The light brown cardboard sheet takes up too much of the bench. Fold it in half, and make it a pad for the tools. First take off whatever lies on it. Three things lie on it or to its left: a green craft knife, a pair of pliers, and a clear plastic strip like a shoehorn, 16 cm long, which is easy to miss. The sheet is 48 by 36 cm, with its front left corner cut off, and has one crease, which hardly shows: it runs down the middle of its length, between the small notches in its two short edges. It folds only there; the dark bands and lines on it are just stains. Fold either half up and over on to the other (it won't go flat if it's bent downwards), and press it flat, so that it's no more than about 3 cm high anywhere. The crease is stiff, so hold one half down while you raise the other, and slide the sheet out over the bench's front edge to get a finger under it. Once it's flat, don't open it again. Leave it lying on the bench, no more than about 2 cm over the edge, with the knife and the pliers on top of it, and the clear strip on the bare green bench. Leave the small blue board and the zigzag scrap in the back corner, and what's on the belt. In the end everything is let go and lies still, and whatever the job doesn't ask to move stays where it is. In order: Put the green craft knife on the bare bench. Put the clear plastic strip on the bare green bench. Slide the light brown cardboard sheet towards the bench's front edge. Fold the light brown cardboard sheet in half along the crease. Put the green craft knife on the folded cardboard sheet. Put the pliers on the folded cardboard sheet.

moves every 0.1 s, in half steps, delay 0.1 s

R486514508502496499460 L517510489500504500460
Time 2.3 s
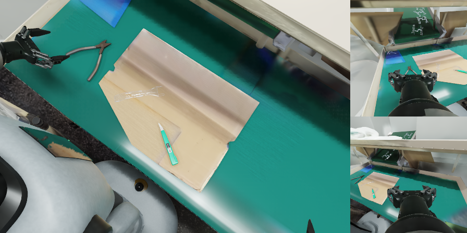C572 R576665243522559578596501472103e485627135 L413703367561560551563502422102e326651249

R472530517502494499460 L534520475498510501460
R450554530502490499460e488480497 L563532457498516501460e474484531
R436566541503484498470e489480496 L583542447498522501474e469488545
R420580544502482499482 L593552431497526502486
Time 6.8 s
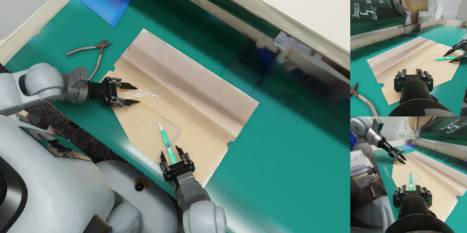C572 R491738297472564572593500537044e514662157 L466739340575564516521500402047e329669292

R500502500500500500460 L500500500500500500460
R503502500499500498468 L500500500500500500466
R503500500499500498483 L500500500500500500479
R503500500499500498483 L500500500500500500479
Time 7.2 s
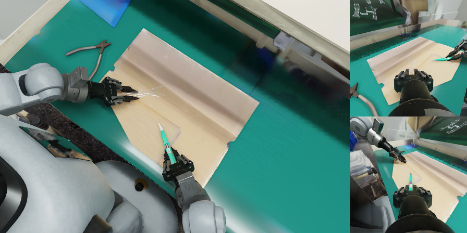C572 R490738297472564572593500537018e514663157 L466739340575564516521500402022e329669292

R503500500500500500483 L500500500500500500479
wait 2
R502486499 L500484500
R502470499 L500468500
R506448501 L493450501
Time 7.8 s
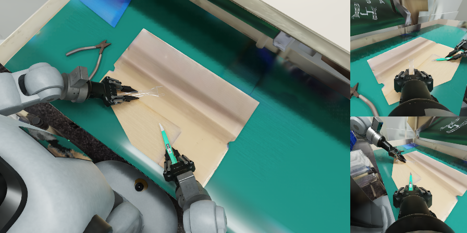C572 R492737296472565571593500536018e515662157 L466736340575564516521500402022e328668293

R508436504 L486442501e472466517
R511446504 L484452502e473464521
R510460503 L485466504
R503480500 L488484502
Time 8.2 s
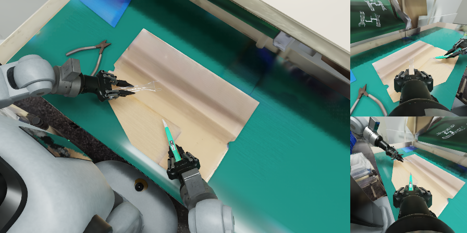C572 R495727297472564571593500536018e517659156 L463727341575564516521500402022e324664295

R497490500 L496494501
R493494498
R493494501
R493494501
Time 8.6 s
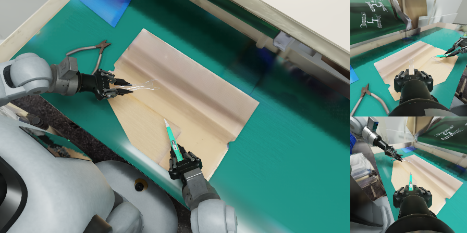C572 R495727297472564571593499536018e517658155 L463727341575564516521500402022e323663295

R493494501
R496496501
R496498501
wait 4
R520500499500504500490 L480500503500508500490
R541500500500508500490 L461500506500516500490
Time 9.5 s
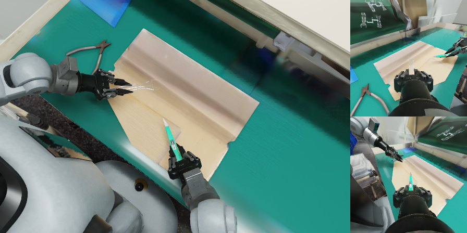C572 R495726297472564572593500536018e517658155 L461726340576564513518499402022e321659297

R578504502499514498490 L433504518503526500490
R601506501499518498490 L414506520501534502490e460404555
R621506501499522498490 L400512529502536503490e468408553
R625506500499522498490 L400510526502536503490
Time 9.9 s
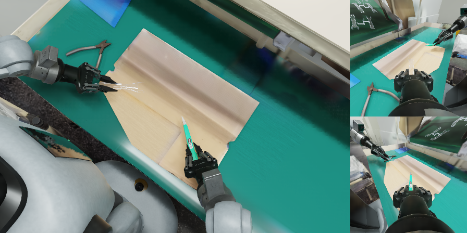C572 R513726298480564575597500525018e518657155 L446726342577563495493500400022e315644305

R629506502499522498490e515496506 L396512527501536504490
R631504503499524498490e517500509 L397508528501538502490
R635504502499524496490 L395510532501538502490
R632504502500524497490 L393510532501538502490
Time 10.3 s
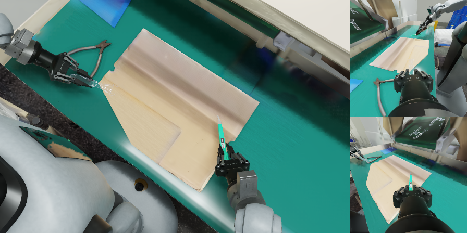C572 R538726298493564576600500509018e520658157 L426726345572563472464500407022e314633314

R632504502500524500490 L393510532501538502490
R629502502500524500490 L394510531502538503490
R617506502499522498490 L403514529502536503490
R601510501499520498490e525506521 L412518524500532503490
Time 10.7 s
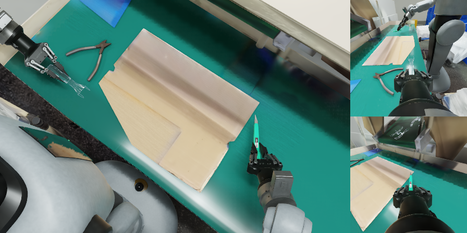C572 R562727299505564576600500494018e522661161 L405727350561564453437501422022e317628325

R565524502500512500490e521502517 L440530517500520503490
R537538498 L464540513500508503490
R515546496 L484544502
R509546498 L493544503
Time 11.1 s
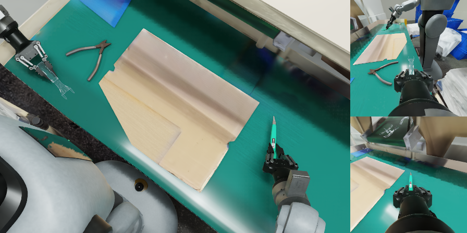C572 R571733299509564576599500489018e525662164 L397734352554564446430500429022e321626333

R502538499 L498536501
R502530499 L500528500
R503514500 L500516503
R503506500 L498506501
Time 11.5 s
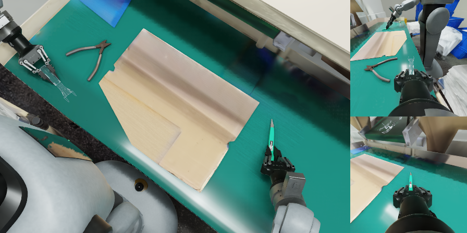C572 R571739299509564576599500489018e524665165 L397739352555564447430500428022e322632332

R503502500
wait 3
R502500499500502500537 L500502500502500499521
R502500499500502500537 L500500500500500500521
R502500499500500500531 L500500500500500500518
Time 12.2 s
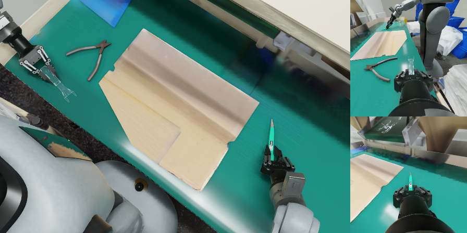C572 R571739299509564576599500488041e524665166 L396740352555564447430500429037e322632332

R500500497500500500513 L501498502500500500506
R502478499 L500490500
R502458499 L502482499
R496442511 L503472500
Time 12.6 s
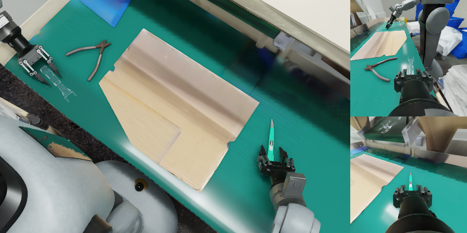C572 R571735299509564576599500488053e525663165 L396738352555564447430500428042e322629333

R488440517500496497500 L502464499
R472456535500484500500e540476512 L500462500
R460472550497476502500e555480530 L502462499
R452488564494470502500 L503468498
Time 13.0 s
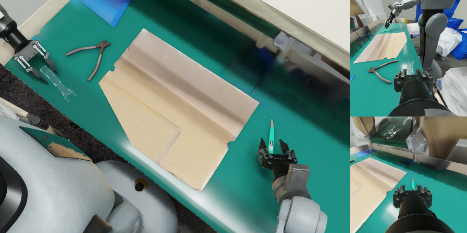C572 R566727305502566575600501497053e530661168 L396731352555565447430500428042e321622334

R446494574496466501500 L503472498
R444496581496466501500 L500486497
R441498583494466502500 L502496499
R437496588495464504500
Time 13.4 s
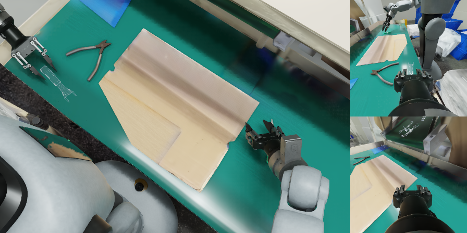C572 R553727319482569570597503522053e540664183 L397727352555564447430500428042e319622332

R439496590495462504500
R436498592495462504500
R434498596495460504500
R431498596493460503500
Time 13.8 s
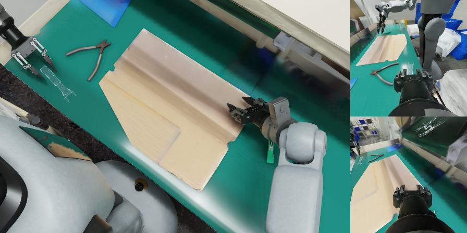C572 R538728337461571558587508549053e546668207 L397727352555564447430500428042e319622332

R434498596493460503500
R437498594495462504500
R440502589494464502500
R449506574494468502500 Le502490506
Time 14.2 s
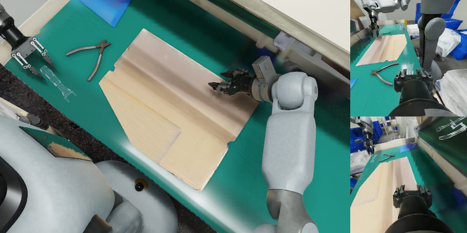C572 R526728353446572543571512569053e548667233 L397727352555564447430500428042e319622332

R456510566494472502500 Le502490506
R475528543496484501500
R488540527497494500500
R501550507e491492527
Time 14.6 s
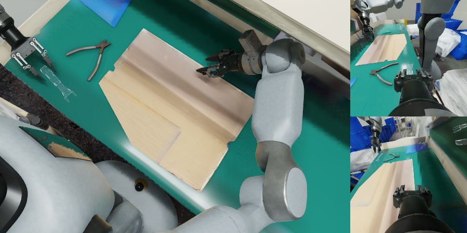C572 R517733365439572531558515580053e543663256 L396727352555564447430500428042e320621332

R500546503e495492519
R506532498
R502516499
R500510500
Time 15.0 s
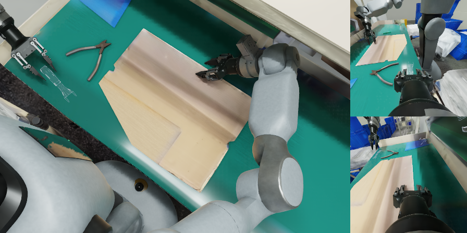C572 R517738366438572531558515580053e542662259 L397727352555564447430500428042e320621332

R500508497
R500508497
R502508496
R502508496
R500508497
R500508497
R502508496
R502508496
R500508497
R500508497
R502508496
R502508496
R496506488 L517488509497494502520
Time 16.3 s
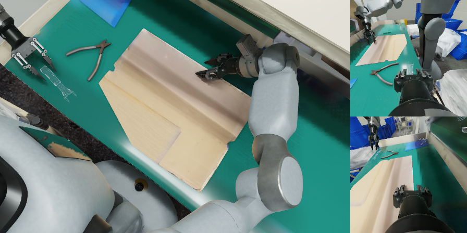C572 R517738366438572531558515580053e542662258 L397727352555564447430500428042e320621333

R491504479 L538476518494486505520
R488504472 L569466532490478510514
R488504472 L591462540486472514500
R486504473498502501500 L606470543486470514500
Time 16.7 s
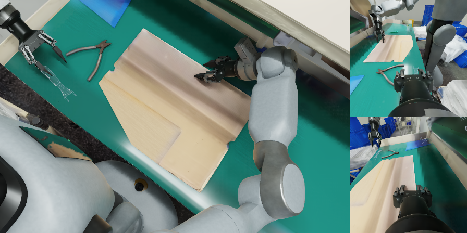C572 R515738362439573531558514580054e544664254 L410720359559564451443490418062e325615339

R486504470 L606484540487470516500
R486504470500502500500e517502461 L603504536500482513500
R488504472500504500500e517500461 L603518536515492509500
R487504467 L606530530518494506500
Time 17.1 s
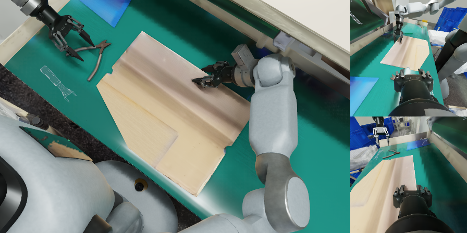C572 R514738358440573534561514578054e546665247 L434720369562569462459487410062e341603356

R485502468498502501500 L609536531519496505500
R486504470 L597544525517496505500
R486504470498502501500 L588544524514496504500
R486504470 L559538519509498505500
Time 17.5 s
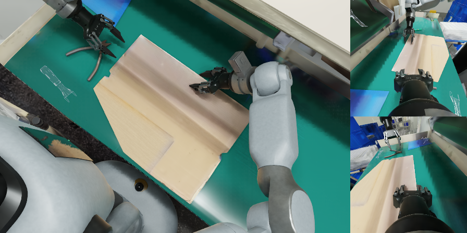C572 R512738354441573535562514577054e547666241 L456728375561575474463498407062e358600366

R486504470498502501500 L538524516508498504500e535514515
R486504470498504501500 L514514512e508510504
R486504470 L501506502
R485504468498502501500
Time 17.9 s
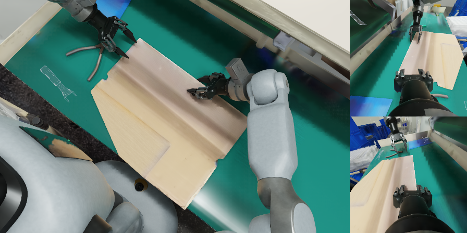C572 R509738349441572536564515575054e548667235 L461731377560576477463500407062e365601369

R486504470
R490502475498502501500
R493502482
R496486488
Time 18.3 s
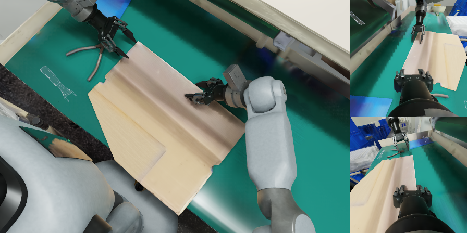C572 R508738345442572537565515574054e549667230 L461731377560577477463501407062e365601369

R497470493
R498452491502500499500
R500440490504502499500
R498448468507508499500
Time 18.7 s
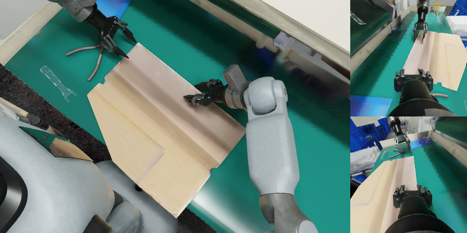C572 R508731343442573537566515573054e550666224 L461731377560577477463501407062e365601369

R494462448510514500500
R487482423510518500500
R487490413513520500500
R485496404513522500500
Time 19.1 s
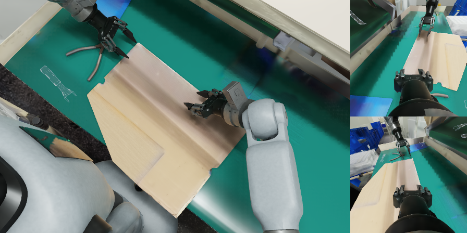C572 R507727330449570550576509564054e549663204 L461731377560577477463501407062e365601369

R484498403513522500500
R482496407511520501500
R484496413510518500500
R485498414510518500500
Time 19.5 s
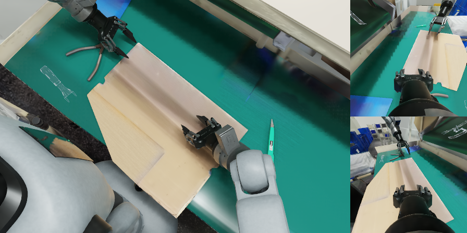C572 R506728312460565564586503551054e545654179 L461731377560577477463501407062e365601369

R484498413508518501500
R484500413508518501500
R485500414510520500500
R484502413508520501500
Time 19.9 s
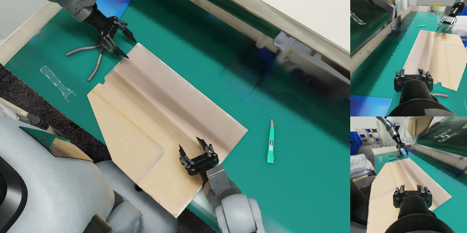C572 R506727296471559575593498537054e544637166 L461731377560577477463501407062e365601369

R480504414507518502500
R480504411506516501500
R479504407506516501500
R480504395502512503500
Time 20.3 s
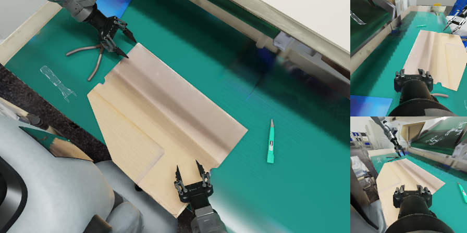C572 R504727279483553583597495523054e547621164 L461731377560577477463501407062e365601369

R477506385501510504500
R483508376498506504500
R480510370494502505500
R487508378493500503500
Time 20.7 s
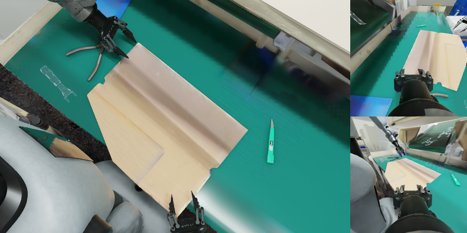C572 R500728256486552584598497519054e550612167 L461731377560577477463501407062e365601369

R484506387495498504500
R489506416
R495506440496500501500
R499500473e509498511
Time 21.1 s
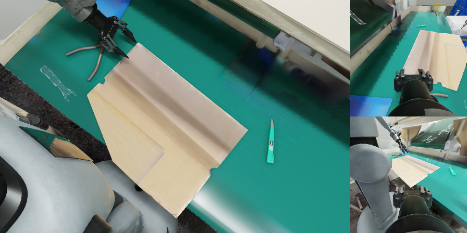C572 R498728239484553583598499519054e552608169 L461731377560577477463501407062e365601369

R498500491
hold
hold
hold
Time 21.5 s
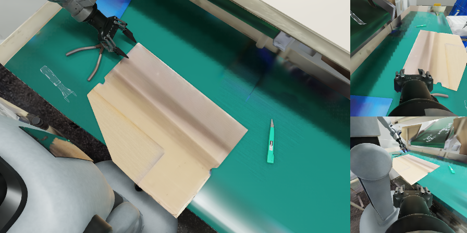C572 R497729236484554582598500519054e553608170 L461731377560577477463501407062e365601369

hold
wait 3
R500500500500500500460 L502522503
R500500500500500500460 L503546507
R502524506500500500460 L502546506
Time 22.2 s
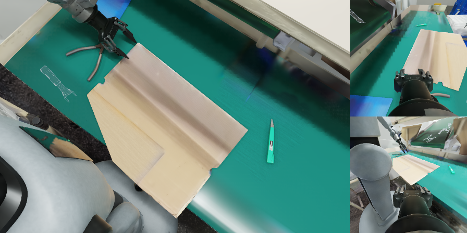C572 R497728237484554583598499519034e552609170 L460734378560577477463501407062e366603370

R502548512500500500475 L502534506
R506566521500502500489 L505520503
R508574527 L504512499
R506552539 L503510498
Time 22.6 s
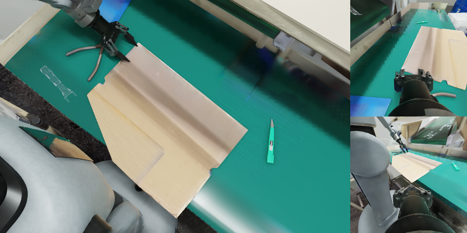C572 R497740240483554582598501519000e547616163 L460740379560576477463501407065e370606371

R500530548 L503510498
R495510555 L503510498
R491500559 L503510498
R495482548 L502510496
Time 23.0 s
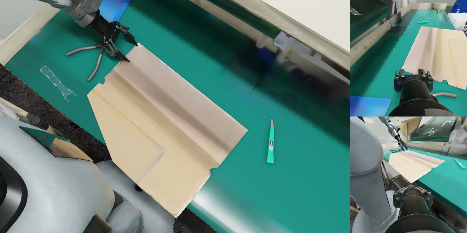C572 R496745249484555582598500519000e543622160 L461740379560576477463501407066e370606371

R497466535 L502510496
R501452527 L502510496e519494505
R503448520 L502508496e519494505
R503446520 L502510496
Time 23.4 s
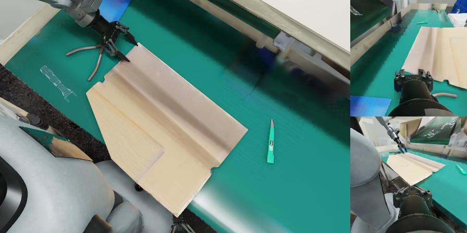C572 R496738254484555582598500519000e545620162 L461740379560576476463500407066e371606371

R506444523 L503508498
R511442530 L503508498
R515442534 L502510496
R520438541 L502508496
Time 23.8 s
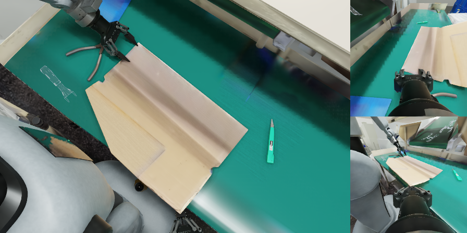C572 R499726259484555582598500519000e552608169 L461740379560576476463500407066e372605372

R522436544 L503508498
R527434550e530434563 L503508498
R531434555e527430566 L502508496
R532444559499494498500 L502510496
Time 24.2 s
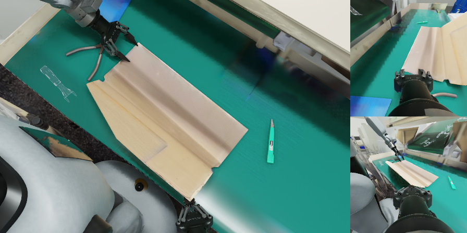C572 R505714268485555582598500518000e556596179 L461740379560576476463500407066e372605372

R536448564499494498500 L502508496e517496505
R545454572500494497500 L502508496e518496503
R545464572499494496500 L502510496
R549476574499494496500 L502510496
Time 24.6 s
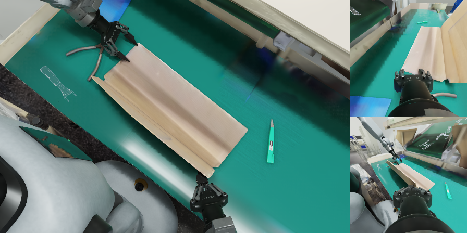C572 R513706281482558580598501521000e558586187 L461740379560576476463501407066e373605372

R547484572499494496500e496504488 L502508496
R548492564499496496500e499522480 L502508496
R545496559500498497500 L502510496
R540504553502498499500 L502510496
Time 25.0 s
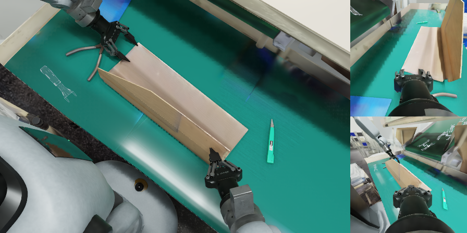C572 R521705293480560578597500525000e558587186 L461740379560576477463501407066e373604372

R536508548500498500500 L502510496
R535514544499498498500 L502508496
R534518542 L502508496
R531526539499498498500 L502510496
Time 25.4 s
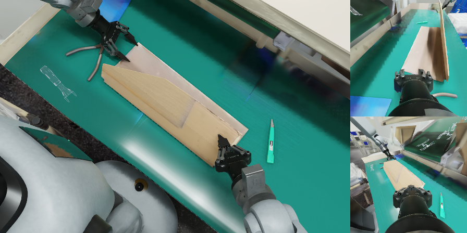C572 R527708302479560577596500527000e560593189 L461740379560576477463501407066e373604372

R531528539 L502510496
R533542545496496498500 L502508496
R537556550495496497500 L502508496
R536568548495496497500e523532587 L502508496
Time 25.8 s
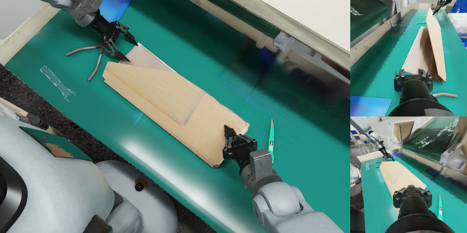C572 R533715311477562575596500529000e565597203 L461740379560576477463501407066e373604372

R531574542495496497500e517544579 L502510496
R525580534496496498500 L502510496e515496503
R520582528496496498500 L502508496e517496505
R512570516 L502510496
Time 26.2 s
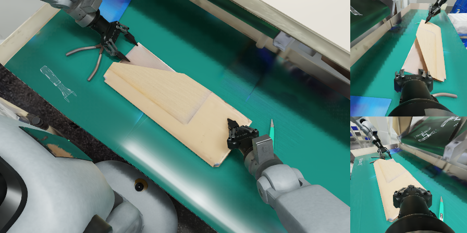C572 R537731318475564573595500532000e568604218 L461740379560576476463501407066e374604372

R506554511 L502508496
R504536505 L502508496
R504522499 L502508496
R504510499 L502510496
